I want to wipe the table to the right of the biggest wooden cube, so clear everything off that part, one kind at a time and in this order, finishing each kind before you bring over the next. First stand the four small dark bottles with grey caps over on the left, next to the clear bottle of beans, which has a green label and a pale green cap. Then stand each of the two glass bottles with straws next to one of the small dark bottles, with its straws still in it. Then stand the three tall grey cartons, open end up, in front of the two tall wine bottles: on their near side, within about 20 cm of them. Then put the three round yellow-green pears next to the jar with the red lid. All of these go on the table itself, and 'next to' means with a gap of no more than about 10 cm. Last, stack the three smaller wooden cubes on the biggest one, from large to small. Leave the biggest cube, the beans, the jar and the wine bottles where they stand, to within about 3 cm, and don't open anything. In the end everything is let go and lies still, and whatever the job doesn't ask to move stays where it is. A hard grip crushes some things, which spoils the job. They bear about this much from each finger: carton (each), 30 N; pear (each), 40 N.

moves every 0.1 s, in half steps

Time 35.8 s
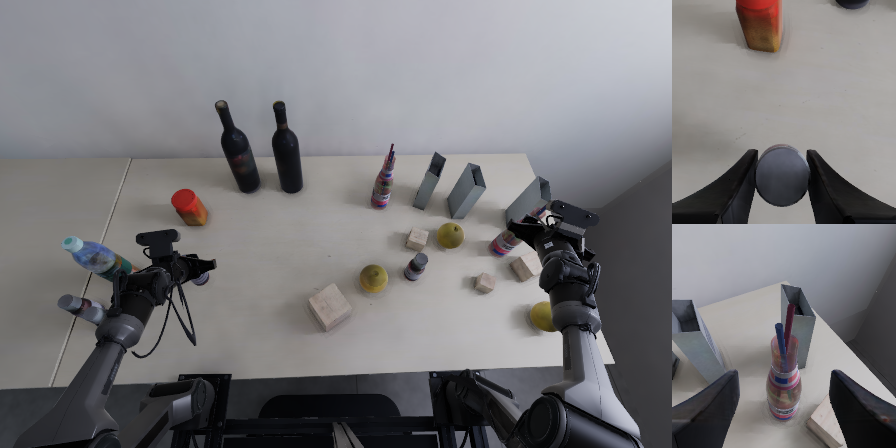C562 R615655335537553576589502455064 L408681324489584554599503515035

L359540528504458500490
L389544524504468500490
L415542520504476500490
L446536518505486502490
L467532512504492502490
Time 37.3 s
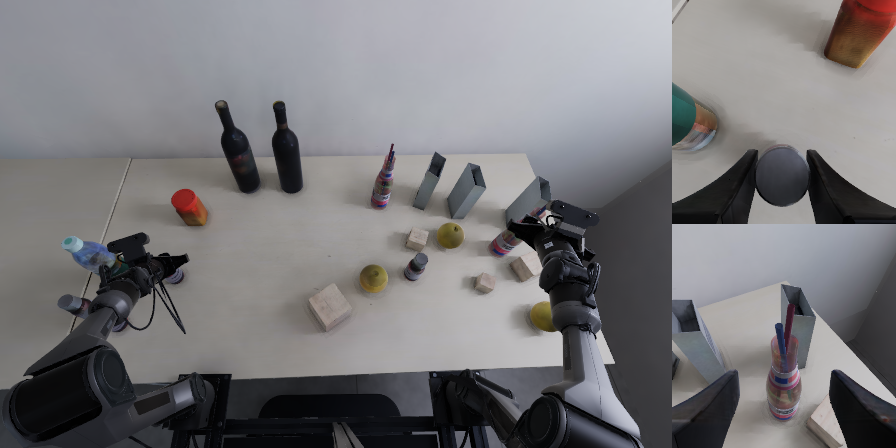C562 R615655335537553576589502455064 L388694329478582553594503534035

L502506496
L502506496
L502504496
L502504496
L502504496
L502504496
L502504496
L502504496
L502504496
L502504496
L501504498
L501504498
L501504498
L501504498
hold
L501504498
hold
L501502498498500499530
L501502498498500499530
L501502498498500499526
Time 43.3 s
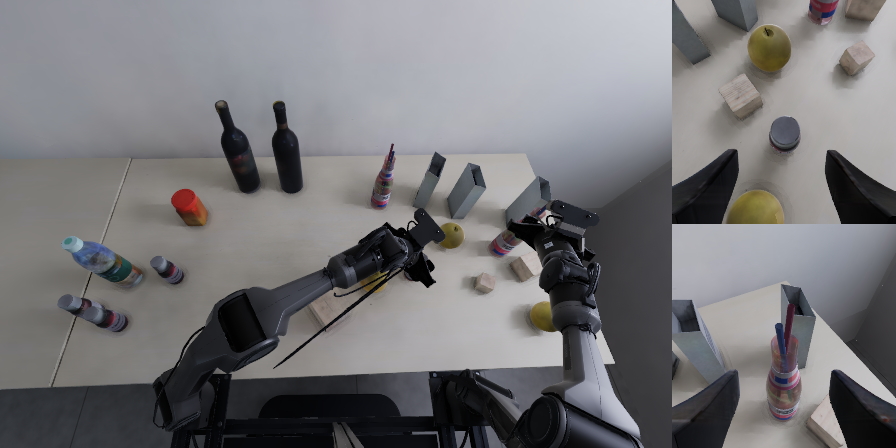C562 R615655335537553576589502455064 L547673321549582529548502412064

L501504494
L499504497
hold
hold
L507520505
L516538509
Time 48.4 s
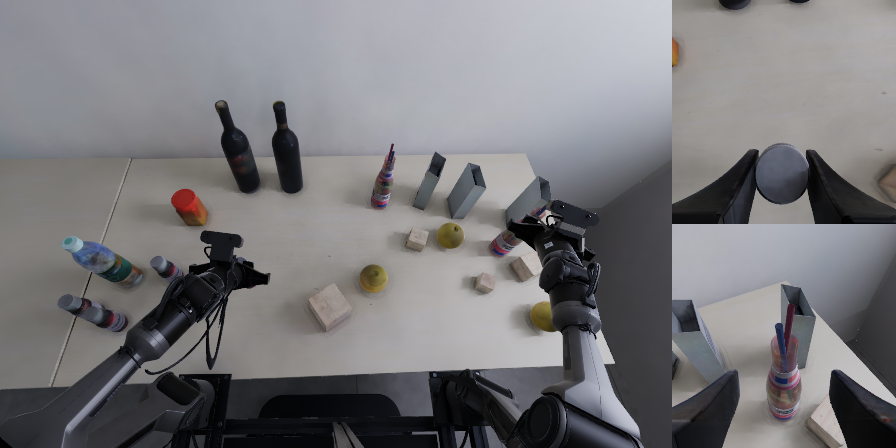C562 R615655335537553576589502455064 L442674317505583555599503485034

L347528461501456498490
L352530459501454498490
L363528464501454498490
L371526470501456498490
L375526481503456499490
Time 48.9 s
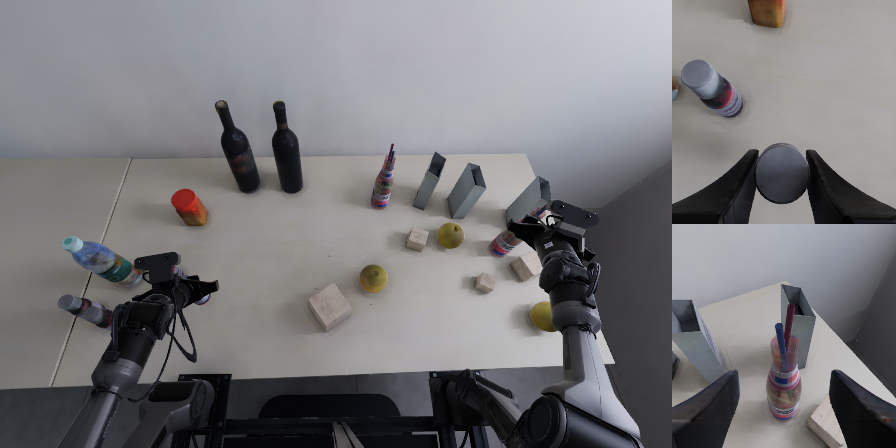C562 R615655335537553576589502455064 L412680310487584553598503519034

L374524489503456499490
L373530497503456499490
L368536502502456501490
L392546503503464499490
L416550503503474499490
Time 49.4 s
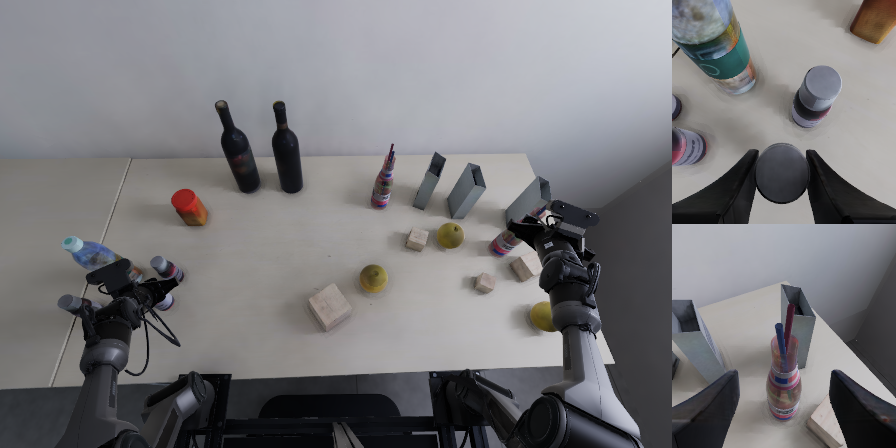C562 R615655335537553576589502455064 L387687309472583548588503546034

L448546504503484499490
L469544502503490499490
L484536502503494499490
L491530500
L494520499
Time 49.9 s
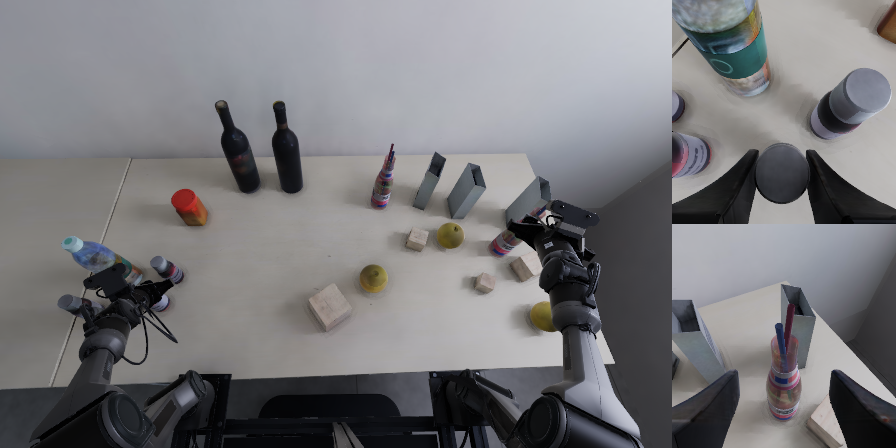C562 R615655335537553576589502455064 L383693310470583548587502550034

L496512498
L497508497
L497508497
L497508497
L499508497
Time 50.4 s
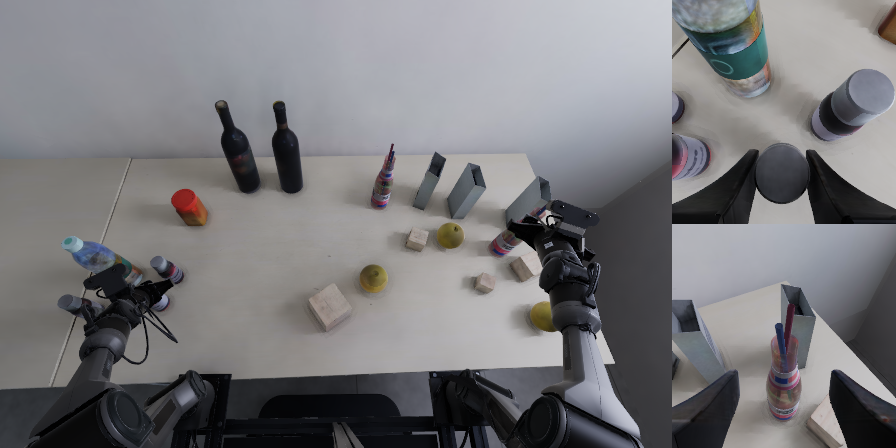C562 R615655335537553576589502455064 L382694310470582548586502550034

L499508497
L502508496
L502506495
L502506495
L502506495
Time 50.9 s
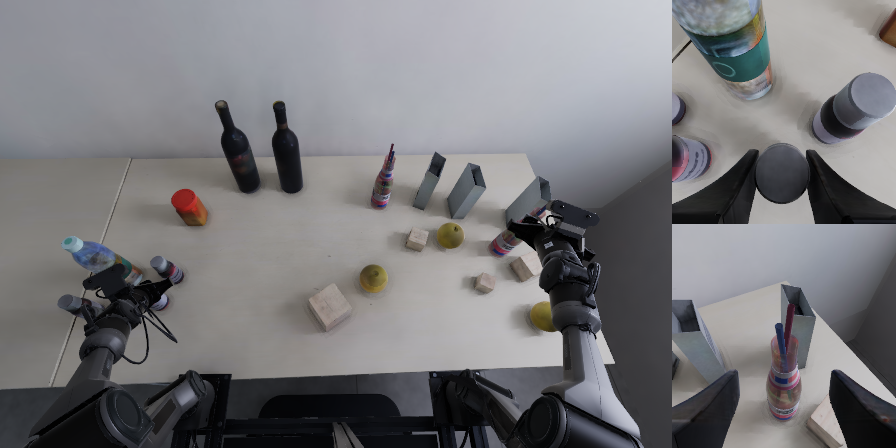C562 R615655335537553576589502455064 L382694310469582549586502551034

L504506495
L504506495
L504506495
L504506495
L503506497
L503506497
L503504497
L503506497
L502504496
L502504496
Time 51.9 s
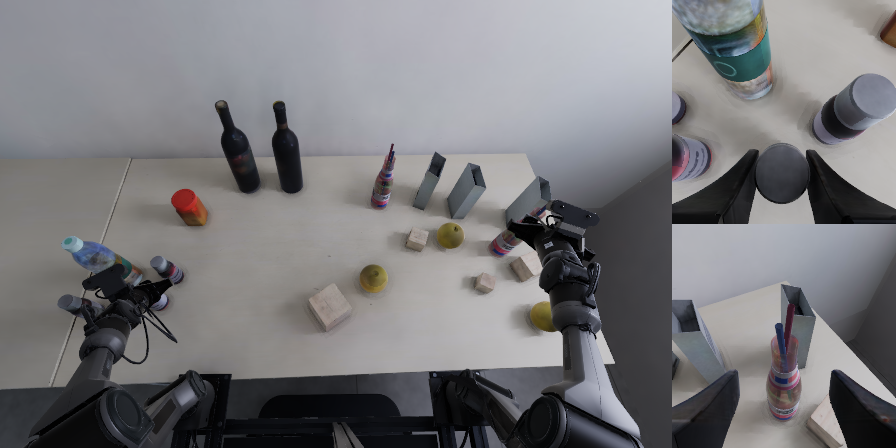C562 R615655335537553576589502455064 L382694310469582549586502551034

L502504496
L503504497
L503504497
L503504497
R500500500500500500494 L502504496498500499531
R499500502500500500494 L502504496498500499531
L501502498498500499527
L491482511505500504508
L486476518508498508500
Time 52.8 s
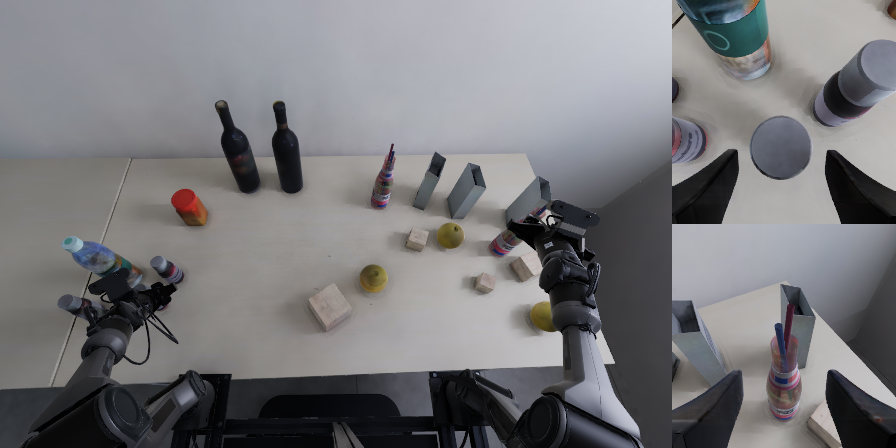C562 R615655335537553576589502455059 L384697307472585544586502551064

L488478519508498506500
L489482515507498505500
R508514512 L498468504507500505500
R514528523 L508456492
R522544540 L511436474502498501500
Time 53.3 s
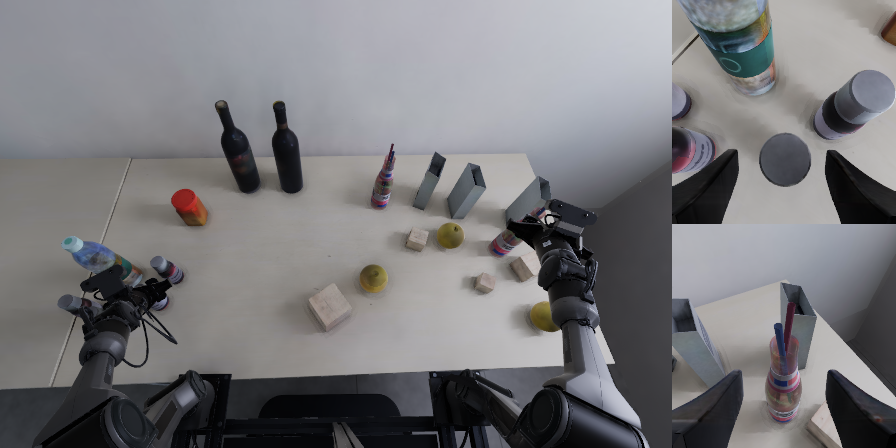C562 R616658337537554576589502455059 L382691308469582548585502552064

R526554551 L513424460500496500500
R528554551 L499420447500486500500
R526546551 L483422440500476500500
R522532540 L462414427501466503500
R517522531 L449402417503458503500
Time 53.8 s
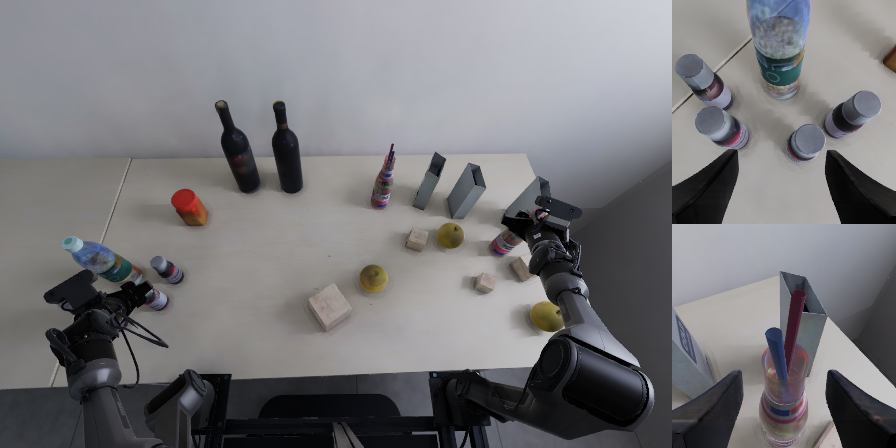C562 R621669346537555575589502455059 L379673299461580545577502563064

R510510517 L447404416503456503500
R505502509 L450412419503458503500
R503500503 L459438434501466503500
R503498503 L466456448499472502500
L471492472500482500500
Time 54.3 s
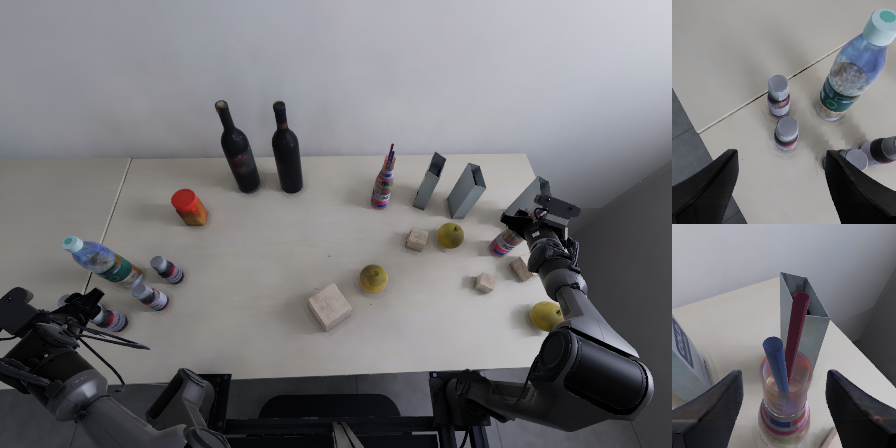C562 R622670348537554576589502455059 L369658286448577536559502581064

L471518487498488499500
L480522496498494499500
L488518497
L495514496
L495512496
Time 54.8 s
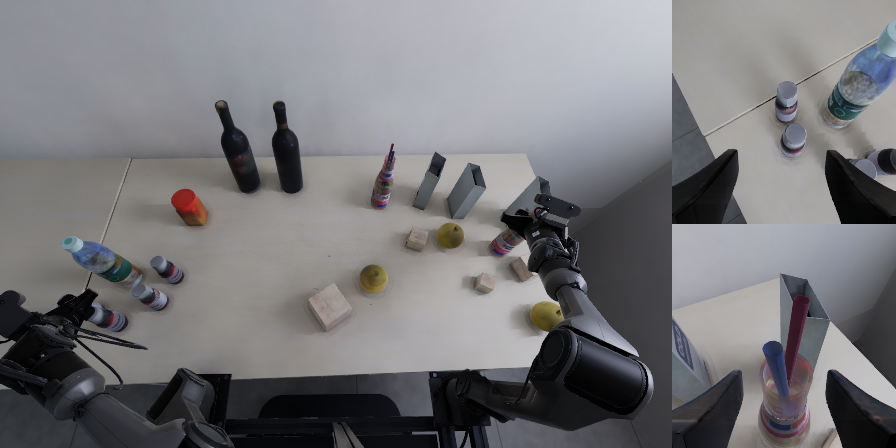C562 R622669348537554576589502455059 L366658286445576535556502583064

L497512497
L497512497
L497510497
L499506497
hold
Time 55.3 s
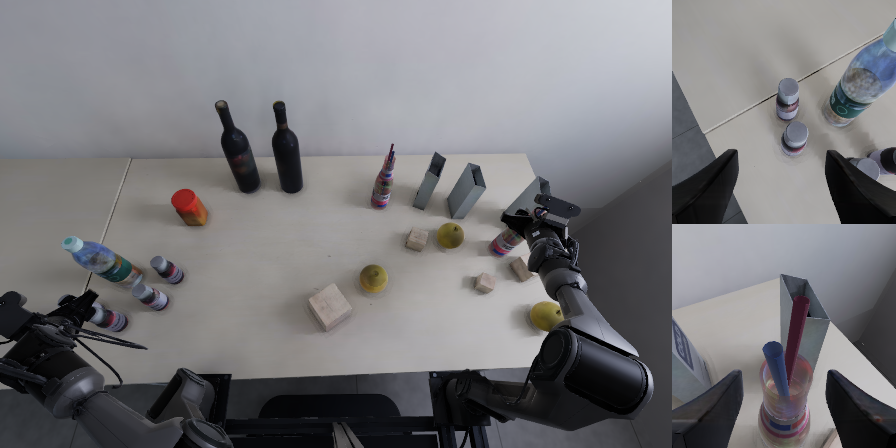C562 R622669348537554576589502455059 L366659285446577534556502583064

hold
hold
hold
R501502498501500498460
R501502498501500498460
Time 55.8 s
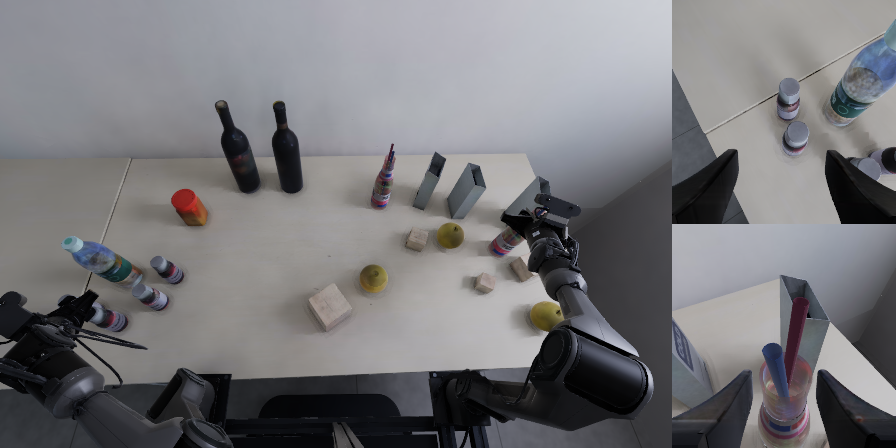C562 R622669348537553576589502455037 L366660285446577534556503583064

R501502498500500500460
R499506497499500502472
R499504497499500502472
R499504497499500502472
R493486497
